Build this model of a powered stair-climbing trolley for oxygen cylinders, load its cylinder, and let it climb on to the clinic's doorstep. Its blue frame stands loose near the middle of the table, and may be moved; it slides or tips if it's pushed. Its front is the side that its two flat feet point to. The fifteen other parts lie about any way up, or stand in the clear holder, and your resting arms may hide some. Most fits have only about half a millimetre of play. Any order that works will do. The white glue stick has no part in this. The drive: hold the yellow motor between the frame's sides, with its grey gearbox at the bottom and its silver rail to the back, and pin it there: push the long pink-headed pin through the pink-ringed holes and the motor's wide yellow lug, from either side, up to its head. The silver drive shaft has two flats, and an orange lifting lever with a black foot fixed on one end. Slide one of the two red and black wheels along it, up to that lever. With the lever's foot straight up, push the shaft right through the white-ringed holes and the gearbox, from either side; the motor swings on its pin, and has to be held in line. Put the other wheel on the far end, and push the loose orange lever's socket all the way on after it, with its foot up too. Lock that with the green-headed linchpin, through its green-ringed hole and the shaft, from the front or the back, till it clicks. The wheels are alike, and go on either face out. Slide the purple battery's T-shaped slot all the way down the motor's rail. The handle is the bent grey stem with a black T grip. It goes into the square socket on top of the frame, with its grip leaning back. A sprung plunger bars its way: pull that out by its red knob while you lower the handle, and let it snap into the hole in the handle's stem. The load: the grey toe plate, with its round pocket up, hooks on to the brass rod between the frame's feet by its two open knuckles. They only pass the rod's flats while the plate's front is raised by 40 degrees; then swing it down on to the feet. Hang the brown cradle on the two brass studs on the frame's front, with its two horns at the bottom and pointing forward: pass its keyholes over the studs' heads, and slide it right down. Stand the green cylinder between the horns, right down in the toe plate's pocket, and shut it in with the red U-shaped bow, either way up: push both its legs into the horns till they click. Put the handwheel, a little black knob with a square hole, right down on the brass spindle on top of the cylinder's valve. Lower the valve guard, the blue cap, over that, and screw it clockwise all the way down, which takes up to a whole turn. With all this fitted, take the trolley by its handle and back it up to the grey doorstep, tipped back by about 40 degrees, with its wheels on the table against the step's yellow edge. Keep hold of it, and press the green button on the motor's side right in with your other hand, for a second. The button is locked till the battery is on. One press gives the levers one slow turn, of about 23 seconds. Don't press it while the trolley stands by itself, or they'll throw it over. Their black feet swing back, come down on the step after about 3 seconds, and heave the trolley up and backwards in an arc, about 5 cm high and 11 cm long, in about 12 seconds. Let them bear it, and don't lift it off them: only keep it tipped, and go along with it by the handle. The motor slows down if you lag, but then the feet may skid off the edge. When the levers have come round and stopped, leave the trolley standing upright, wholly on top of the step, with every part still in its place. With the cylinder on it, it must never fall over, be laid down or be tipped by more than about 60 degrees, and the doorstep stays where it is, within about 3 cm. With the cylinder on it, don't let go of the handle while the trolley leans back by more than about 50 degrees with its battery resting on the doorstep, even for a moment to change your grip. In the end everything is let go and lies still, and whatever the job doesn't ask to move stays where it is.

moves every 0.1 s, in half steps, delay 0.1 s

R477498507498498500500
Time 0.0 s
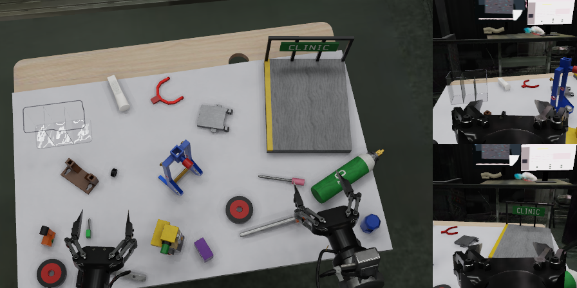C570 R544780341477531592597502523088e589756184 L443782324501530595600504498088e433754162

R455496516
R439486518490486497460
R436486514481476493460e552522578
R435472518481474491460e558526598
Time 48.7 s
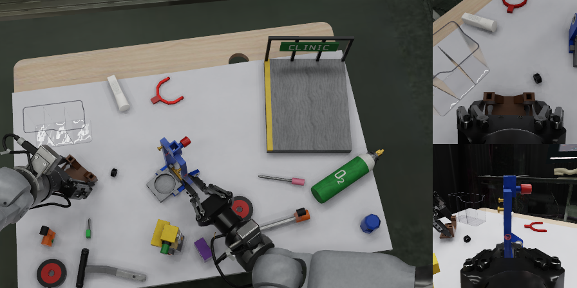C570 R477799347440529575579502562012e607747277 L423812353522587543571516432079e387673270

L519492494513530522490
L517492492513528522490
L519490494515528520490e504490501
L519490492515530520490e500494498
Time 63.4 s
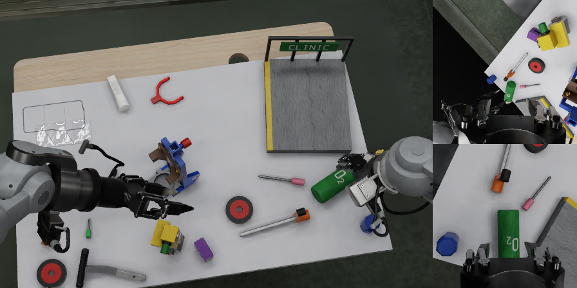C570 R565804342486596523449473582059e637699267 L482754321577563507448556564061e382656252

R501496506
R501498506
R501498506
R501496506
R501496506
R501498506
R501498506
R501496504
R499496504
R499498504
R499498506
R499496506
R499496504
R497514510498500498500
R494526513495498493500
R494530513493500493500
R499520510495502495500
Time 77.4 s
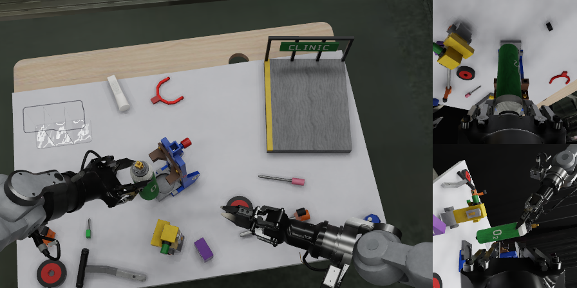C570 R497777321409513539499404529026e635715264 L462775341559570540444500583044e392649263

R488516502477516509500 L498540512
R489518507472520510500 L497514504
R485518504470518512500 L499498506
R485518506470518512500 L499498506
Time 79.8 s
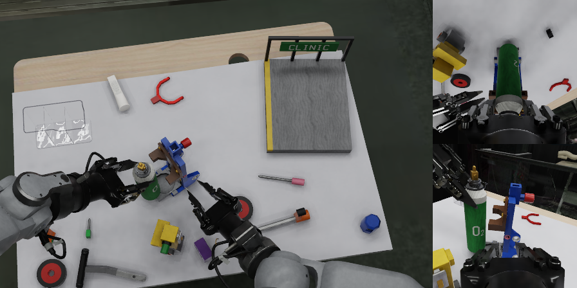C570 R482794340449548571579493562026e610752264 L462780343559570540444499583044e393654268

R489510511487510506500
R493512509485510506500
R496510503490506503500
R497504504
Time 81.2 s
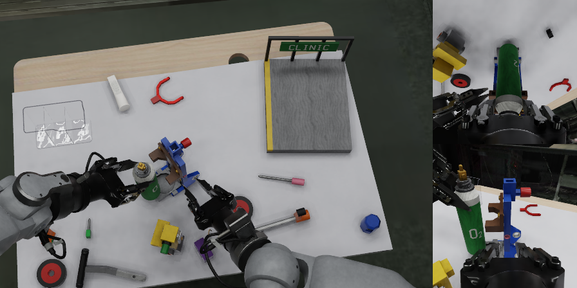C570 R480796342451553569582502557026e606755264 L462780343559570540444499583044e393654268

R490516517500502502500
R495510509
R495508507
R493506509
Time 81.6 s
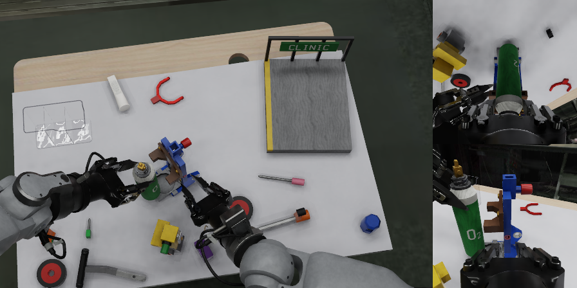C570 R479798345451553570583503556026e604757265 L462780343559570540444499583044e393654268

R492508511
R493508509
R493508507
R496504503500500498475e498494514
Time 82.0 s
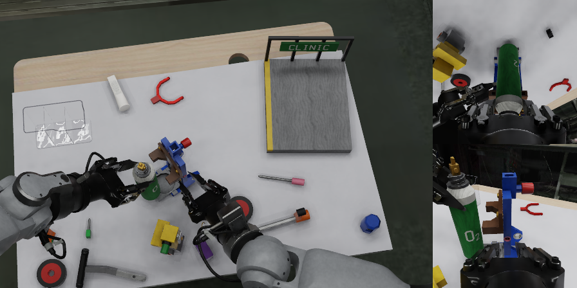C570 R477800347452553570583503556026e602757266 L462780343559570540444499583044e393654268

R498502502500500498475e500494512
R498498500502498500485
R500500500500500500489
R502500500500500500489
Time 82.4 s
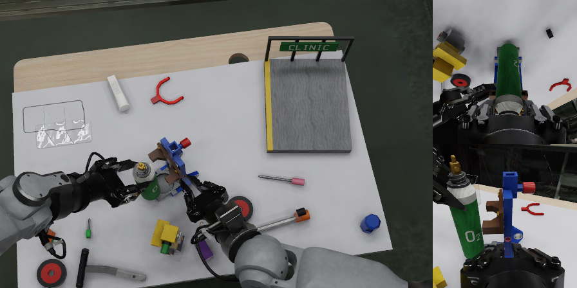C570 R477800347452553570583502556012e602757268 L462780343559570540444499583044e393654268

R502500500500500500489
hold
R500502500
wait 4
L506500503
L509500505
L509500507
L509500507498498500490
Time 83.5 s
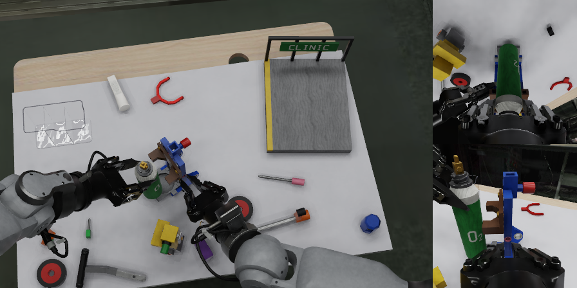C570 R477800347451553570583502556012e602757268 L463780344559570540444499583044e394654269

L511500508
L509500507
L509500507
L509500507498498498490
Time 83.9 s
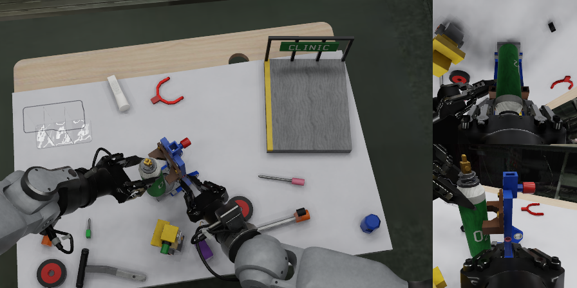C570 R477800347451553570583502556012e602757268 L465780345559570540444500583044e395654270

L509500507
L509502507
L511500508500498500490
L511500506
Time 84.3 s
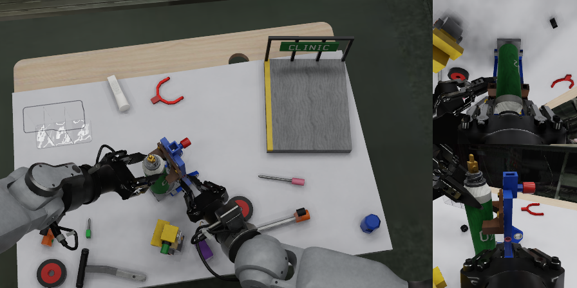C570 R477800347451553570583502556012e602757268 L467780347559569541443500582044e396654272

L510504503
L510506503
L506510503
L504512503
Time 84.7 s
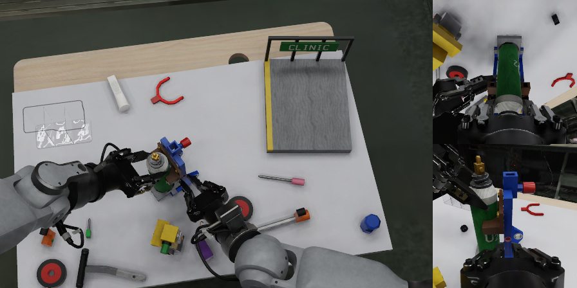C570 R477800347452553570583502556012e602757268 L469781348559569541443500582044e397655273

L502514500
L500514500
L500510498
L500504498
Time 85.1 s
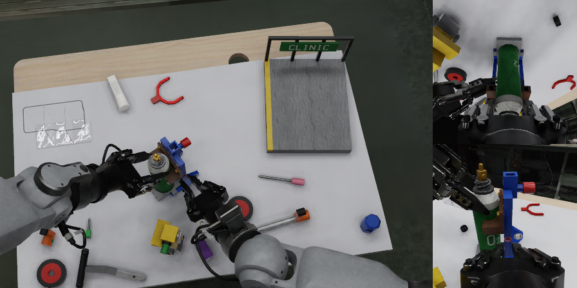C570 R477800347452553570583502556012e602757268 L469783348559569541443500582044e397657275

L500500500
hold
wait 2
L500500500500500500514
L500500500500500500512
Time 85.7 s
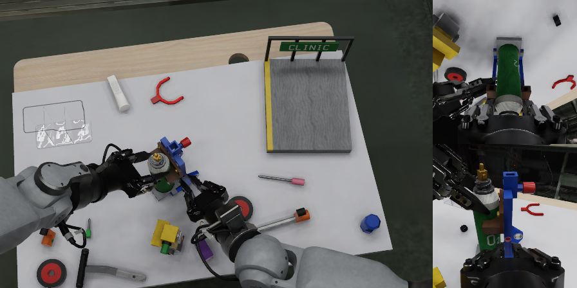C570 R477800347452553570583502556012e602757268 L469783348559569541443500582044e397657275

L500500500500500500510
hold
hold
hold
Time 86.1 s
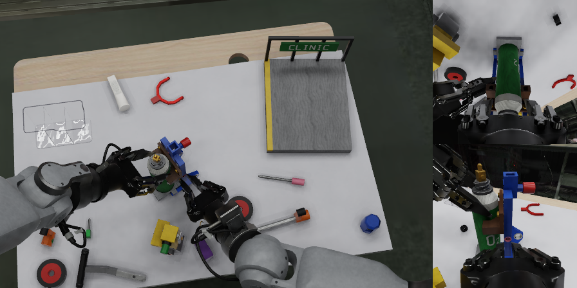C570 R477800347452553570583502556012e602757268 L469783349559569541443500582054e396656273

hold
L483484488
L467466475
L453474472496506512500
L449492475495512522500
L454508500494516527475
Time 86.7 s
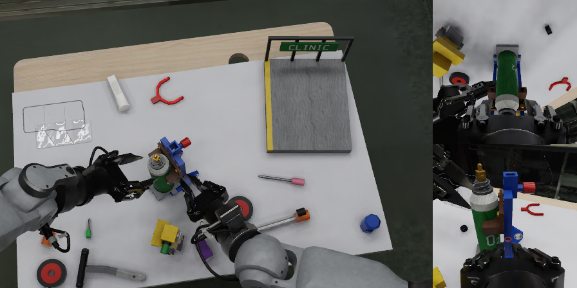C570 R477800347452553570583502556012e602757268 L461779344556574537446498584054e397651270

L457520517492518531475
L468526544493514525483
L478532560493508519500
L482538560494506515500
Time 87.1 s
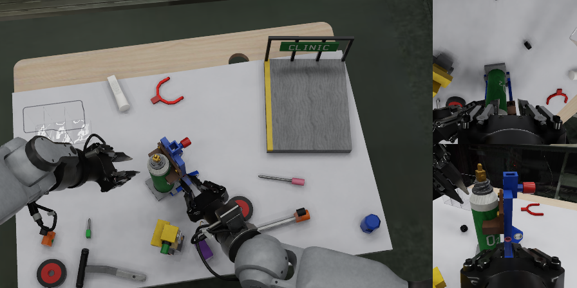C570 R477800347452553570583502556012e602757268 L455784350544585528456494590031e405649277

L490536561497504510500e528540548
L493536566497500506500
L497538566496498503500
L499522540
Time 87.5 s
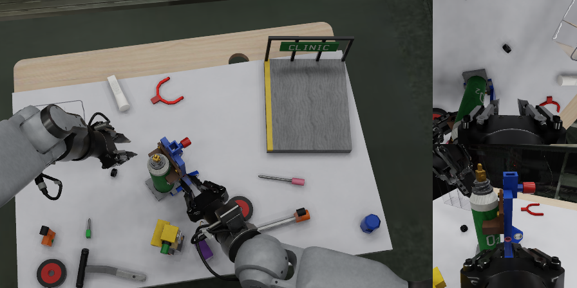C570 R477800347452553570583502556012e602757268 L453791363540588524458495590030e411656286

L498522542498496500500
L501528553498494498500
L503536567498492498500
L501522538
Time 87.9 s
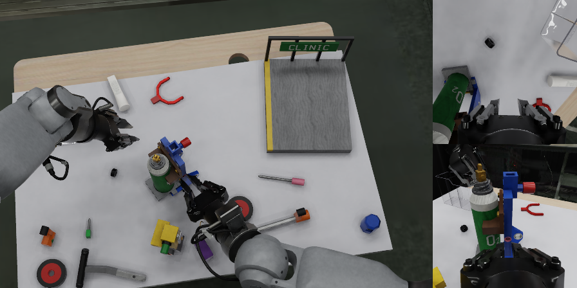C570 R477800347452553570583502556012e602757268 L454796373540588524454496589030e414664292

L504520543501494496500
L507524555499490492500
L508530560499488492500e505570521
L503522541501492494500e499550510
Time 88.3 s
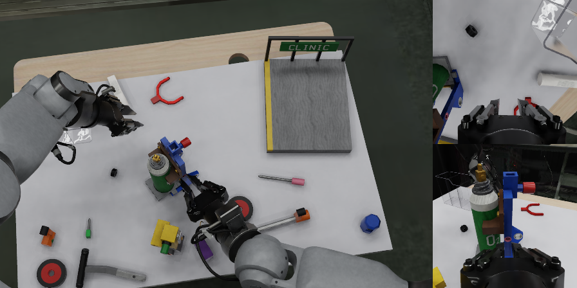C570 R477800347452553570583502556012e602757268 L455801383542587527449498586030e417673296

L505514535
L504512533
L510508534
L506508527
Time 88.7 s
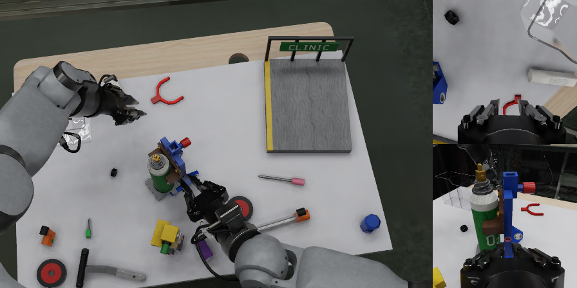C570 R477800347452553570583502556012e602757268 L456803390543586528448499585030e419681298

L503508521
L502508516
L502506512e498524502
L504506513e498524500
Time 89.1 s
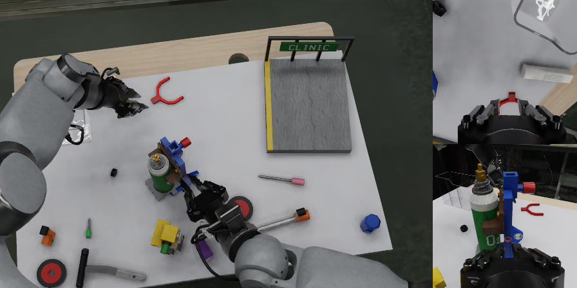C570 R477800347452553570583502556012e602757268 L457804393543586528448498585030e422685300

L506504513
L500506512
L503504506
hold
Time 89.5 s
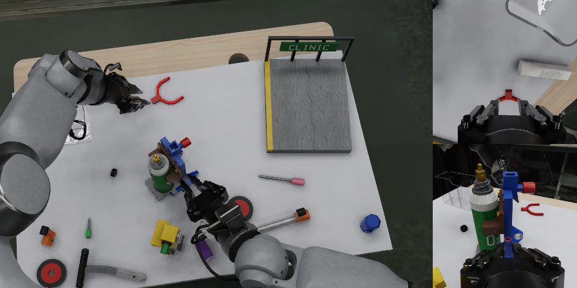C570 R477800347452553570583502556012e602757268 L457805396543586528448499585030e422688300

hold
hold
L506516503
L511528508
L510524503
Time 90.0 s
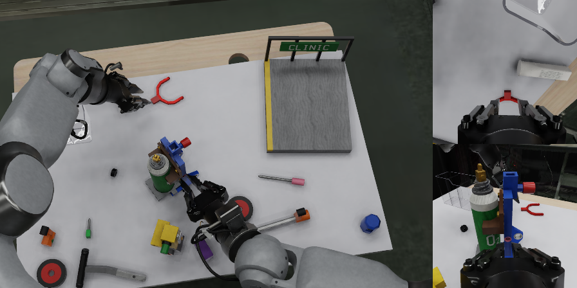C570 R477800347452553570583502556012e602757268 L458807397543586528448499585030e424691301

L509518505
L509516509
L511520506498500500500
L506514503
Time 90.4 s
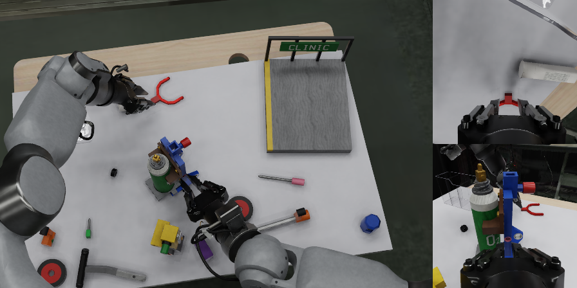C570 R477800347452553570583502556012e602757268 L460811397543586527448500585030e426695302

L503510504e496522497
L503510504e495522495
L507512505
L503514504
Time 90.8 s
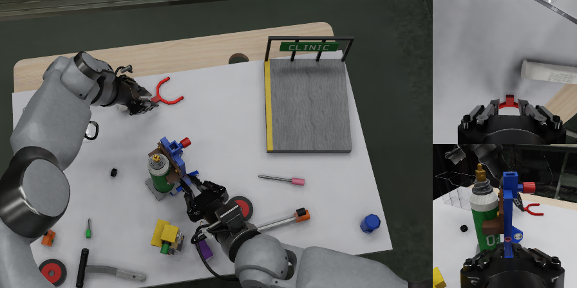C570 R477800347452553570583502556012e602757268 L461813398543586527448500585030e427699302

L503510504
L502506502500500500470
L500504498500500500470
L498504498500500500482
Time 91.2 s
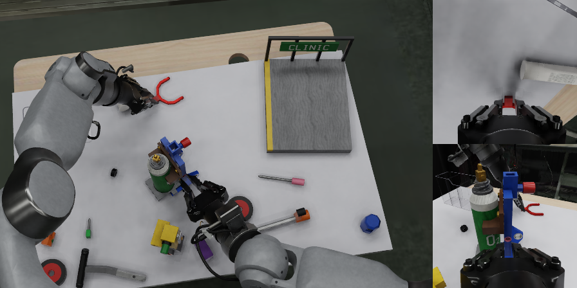C570 R477800347452553570583502556012e602757268 L462814399543586527448500585013e428701302

L500502498500500500488
L500502498500500500488
L498502498500500500488
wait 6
L495484495504504503490
L489466492507508505490
L476452485517514506490
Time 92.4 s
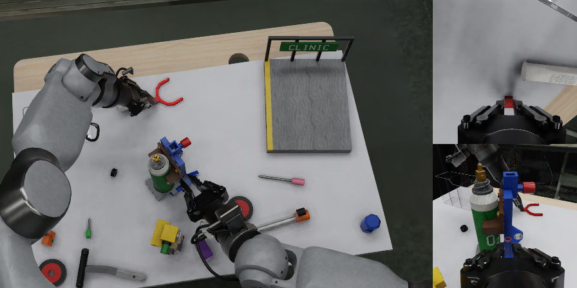C570 R477800347452553570583502556012e602757268 L461812397543586528450497586014e424696300

L467452477527520508490
L462462455523520507490
L465466445519518507490
L474470456515512506490e446452465
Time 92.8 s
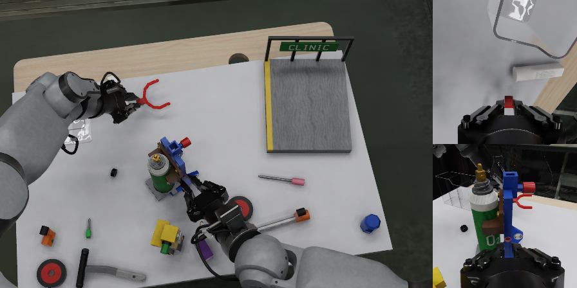C570 R477800347452553570583502556012e602757268 L453804391542582538463478590014e413683295

L476474452514510504490e449458461
L479472445514510502490
L472474438512510504490
L474476434508508503490
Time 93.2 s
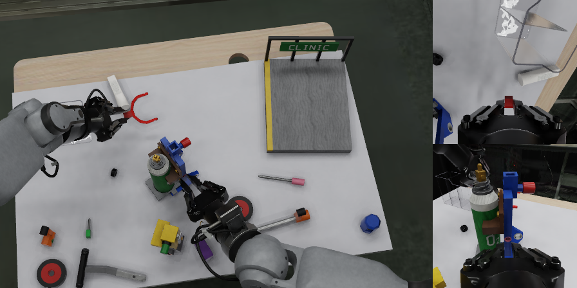C570 R477800347452553570583502556012e602757268 L447800380542580543470468590014e403674287

L478478435506504503490
L478480435506504501490
L483480431
L483482431
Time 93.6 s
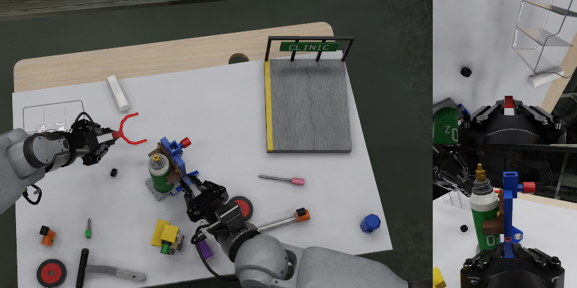C570 R477800347452553570583502556012e602757268 L442796366542579545473464589014e395667278

L487482434500498500490
L491484432496494499490e463480445
L499482429492492497490e463484443
L505480432491492495490
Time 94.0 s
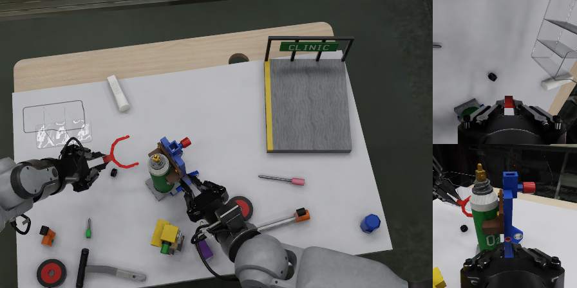C570 R477800347452553570583502556012e602757268 L440794352541580544469467589014e389663268

L515480433485488494490
L520482440481484491490
L522482458485488492490
L522486475485488494490
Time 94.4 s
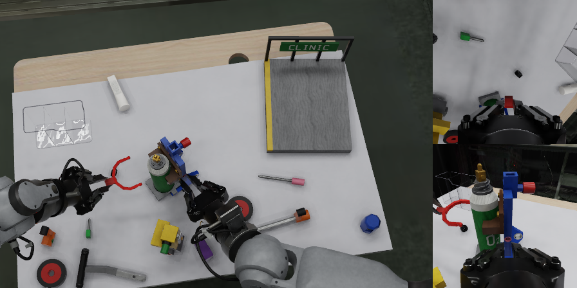C570 R477800347452553570583502556012e602757268 L443791340541583538460479589014e385659261

L526486483485486494490
L530486490487488494490
L519490494492494497490
L516490500494496497490
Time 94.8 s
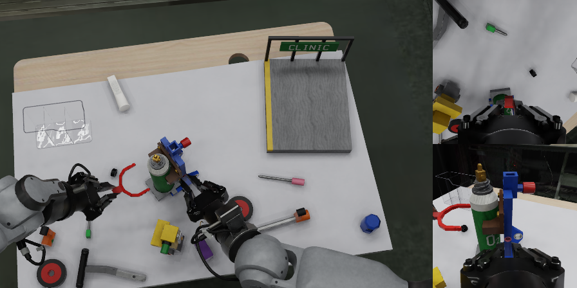C570 R477800347452553570583502556012e602757268 L447790336541585533452490587014e386658261

L518492502492494497490
L518490504492494497490
L516492504492494497490
L513494506494494497490
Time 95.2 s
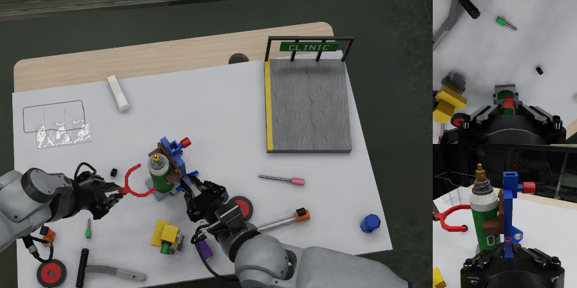C570 R477800347452553570583502556012e602757268 L450789336541586529448496585014e387657262

L513494506494494497490
L509496505494494497490
L505496507
L499498506
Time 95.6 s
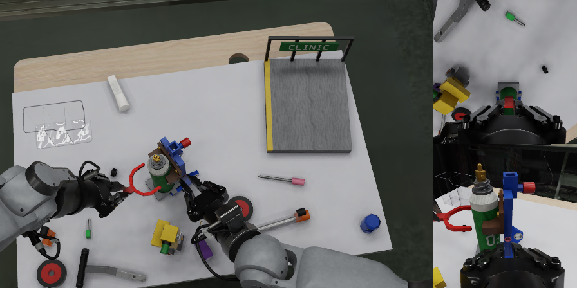C570 R477800347452553570583502556012e602757268 L452788336542586528445500583014e388657263

L499498504
L499498504
L499498504
L499498506
L499498506
L499500504
hold
hold
L499498504
L499498504
L499498504
L499498504
L499498504
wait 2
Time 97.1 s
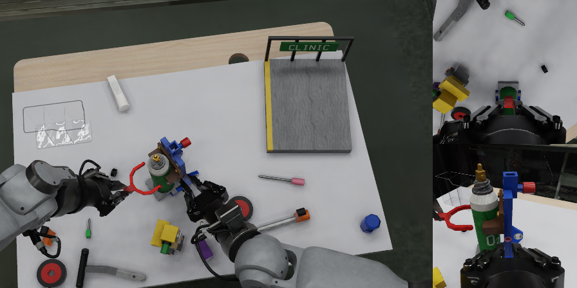C570 R477800347452553570583502556012e602757268 L452788336542586528445500583014e388657263

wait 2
L503500504
L509500507
L509502505
L507502505
L509502507500502500490
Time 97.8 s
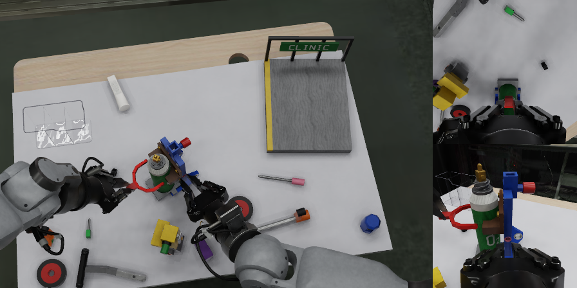C570 R477800347452553570583502556012e602757268 L454788338542586528445500583014e389657265

L509502507
L509502505
L509502505
L509502505
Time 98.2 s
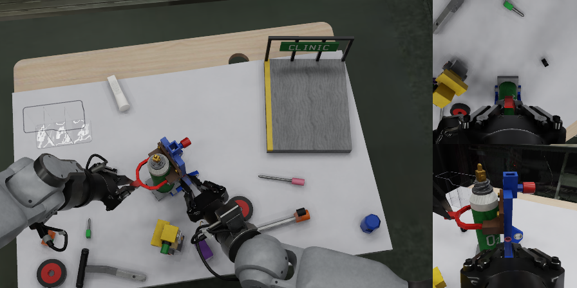C570 R477800347452553570583502556012e602757268 L456788339542586527445500584014e390657267

L511502508
L513502508
L509502507
L509502505
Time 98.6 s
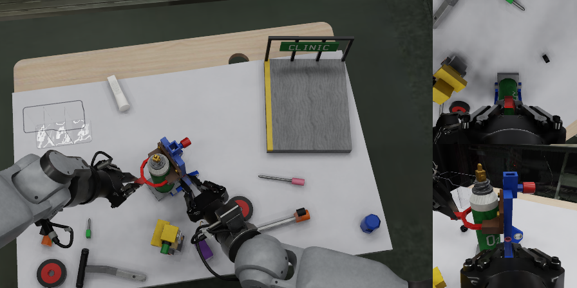C570 R477800347452553570583502556012e602757268 L458788341542586527445500584014e391657268

L509502507
L509500505
L509500507
L511500508
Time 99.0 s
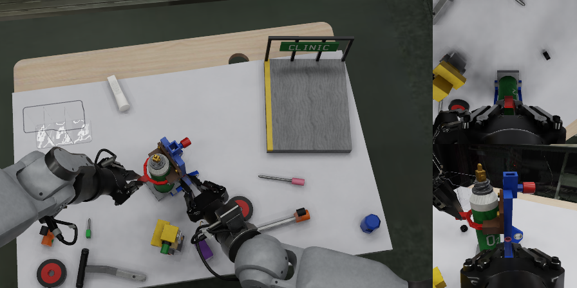C570 R477800347452553570583502556012e602757268 L460788342542586527445500584014e392658270

L509502507
L506502503
L504500503
hold
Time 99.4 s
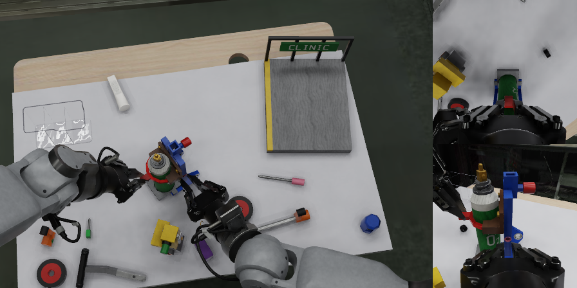C570 R477800347452553570583502556012e602757268 L461788342542587527445500584014e393658271

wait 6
R500496498
R500496500500500500514 L504500501502500498514
R500498500500500500512 L504500501502500498512
R500498500500500500510 L502500500500500500509
R501496504
R501496504
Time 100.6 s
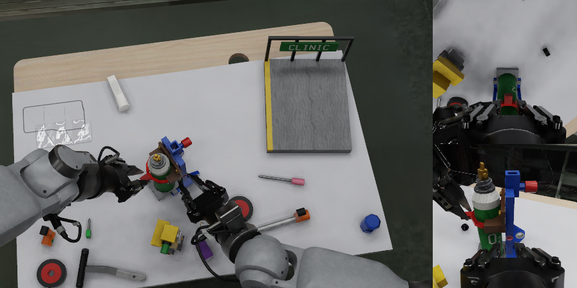C570 R477800347451553569583502556023e603756267 L461788343542586528445500584024e392657270

R501496504
R501496504
R516482488 L491478491
R528470469 L480456485
R540468475505486505500 L479466491501514508500
R544468488507470507500 L486488498500528514500
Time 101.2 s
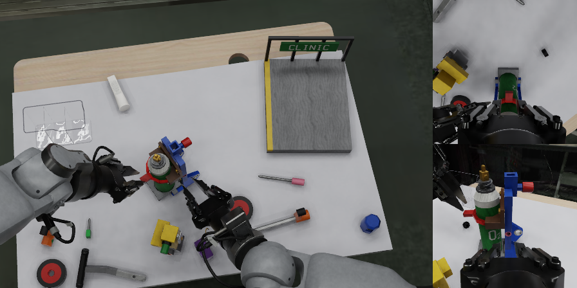C570 R480797341447552567580504560023e610751265 L458783340542587525449499586024e393654268

R560474504508468503500 L485502506500532518500
R556470507508466503500 L480506513502530518500
R557472512506466501500 L480512515502530518510
R562472518504468499500 L478518515500530518510
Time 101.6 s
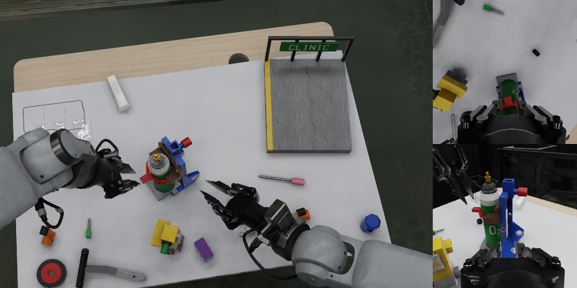C570 R491792339430549552561504579023e625735264 L456784342535592516471494595027e399651273

R564472521504468497500 L476524517500530518507
R564474523503468494500 L473528519499530520500
R564476519501470494500 L471532518499530520500
R563476514501470494500 L471534520500530518500e535518539
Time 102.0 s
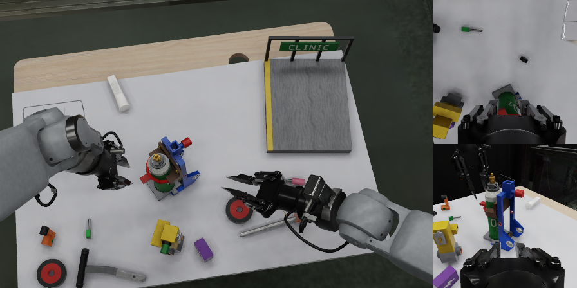C570 R502788339420550532539503592023e632722264 L452789345525596509494492600034e408651281

R540486515503484494500 L467538522499530520500
R517492520 L469540524499530520500
R501496506 L473536521500528518500
R501496504 L474530517498522514500
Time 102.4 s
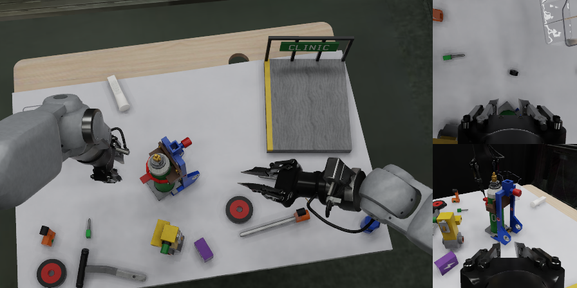C570 R507787340419552526532502595023e634718264 L447796349513599504517493598034e415654288

R501496504 L478524513498518512500
R499496506 L483516510501510508500
R499496506 L487512504499510506500e497514506
R501496504 L487512506499510506500e493516505
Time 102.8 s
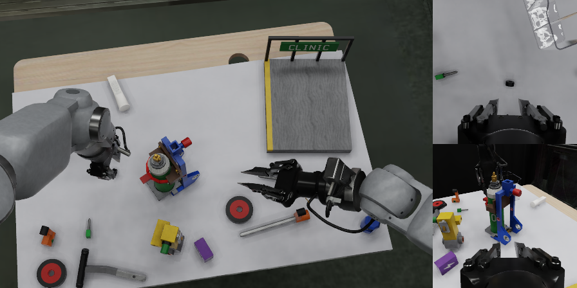C570 R507787340419552526532502595023e634718264 L443799351507600502527496596034e419657291

R501496504 L491512509501508504500
R501496506 L489512507501510506500
R499496506 L489512505499510506500
R501496504 L489512505499510506500
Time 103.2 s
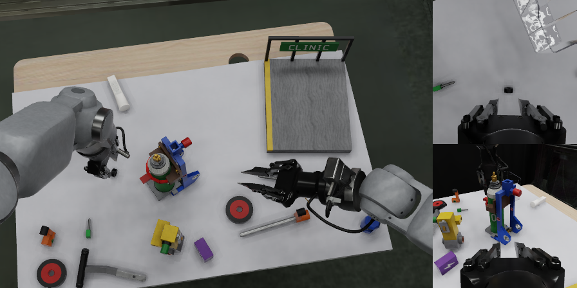C570 R507787340419552526532502595023e634718264 L442802353504600502533497594034e419659293

R501496504 L489508505499506506500
R501496506 L494504501e488510498
R499496506 L496502499e484510496
R499496504
